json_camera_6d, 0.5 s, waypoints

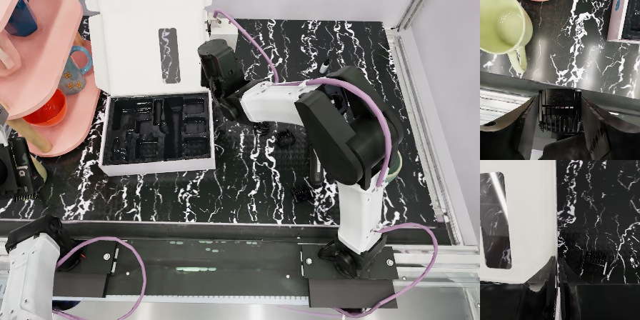R -74 -238 775, -24 -68 69, 97 -9 24, 2. L -418 42 599, -10 -14 99, 99 -14 8, 45. Camera 724, 1 -45 -90
{"right": {"position": [-0.074, -0.238, 0.775], "rotation": [0.103, -0.727, -0.679, 0.966, -0.091, 0.243], "gripper": 0.002}, "left": {"position": [-0.418, 0.042, 0.599], "rotation": [-0.131, -0.980, -0.149, 0.986, -0.144, 0.080], "gripper": 0.045}}

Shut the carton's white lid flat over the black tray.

{"right": {"position": [-0.076, -0.226, 0.759], "rotation": [0.124, -0.476, -0.871, 0.961, -0.160, 0.225], "gripper": 0.000}, "left": {"position": [-0.418, 0.042, 0.599], "rotation": [-0.131, -0.980, -0.149, 0.986, -0.144, 0.080], "gripper": 0.000}}
